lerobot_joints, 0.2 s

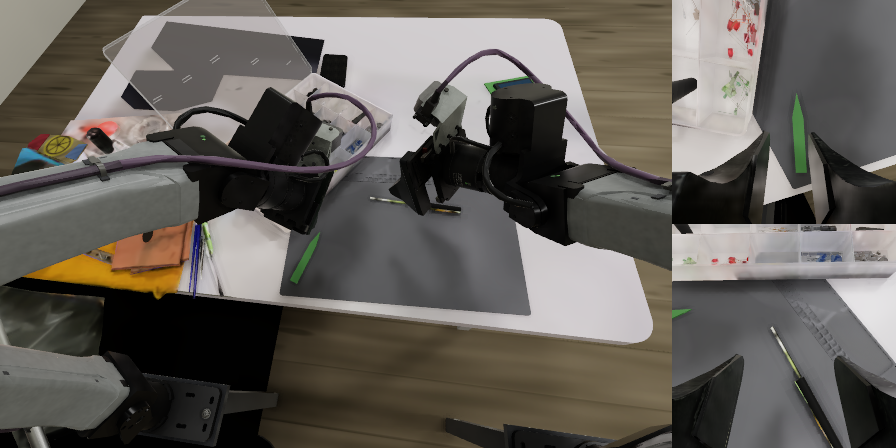R joints 25 99 56 12 -28 -15, 384 -51 113, 49 74 -46, 83 -56 -1, 75. L joints -34 92 61 -30 -5 -9, 304 117 88, 46 -20 -86, -39 -92 0, 31. Camera 50 1 561, 45 11 -88, 12 -99 -7
{"right_j1.pos": 25.3, "right_j2.pos": 98.7, "right_j3.pos": 55.6, "right_j4.pos": 12.0, "right_j5.pos": -27.5, "right_j6.pos": -14.7, "right_grip.pos": 86, "left_j1.pos": -33.9, "left_j2.pos": 91.5, "left_j3.pos": 61.4, "left_j4.pos": -30.1, "left_j5.pos": -5.2, "left_j6.pos": -9.4, "left_grip.pos": 36}

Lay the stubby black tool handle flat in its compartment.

{"right_j1.pos": 25.3, "right_j2.pos": 98.7, "right_j3.pos": 55.6, "right_j4.pos": 12.0, "right_j5.pos": -27.5, "right_j6.pos": -14.7, "right_grip.pos": 86, "left_j1.pos": -23.0, "left_j2.pos": 74.7, "left_j3.pos": 52.4, "left_j4.pos": -12.1, "left_j5.pos": 7.0, "left_j6.pos": 4.9, "left_grip.pos": 37}
